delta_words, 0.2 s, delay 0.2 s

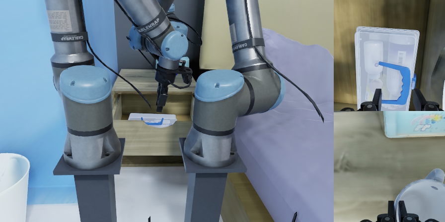R -20 271 1262, -4 88 46, 100 2 6, 8. L -17 361 869, -15 98 13, 7 14 -99, 46. Camera 376, 2 40 92, 100 -4 0

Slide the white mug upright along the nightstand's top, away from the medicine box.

R right 23 down 1 away 14 tipaway 0 close 8 L tipaway 0 close 1
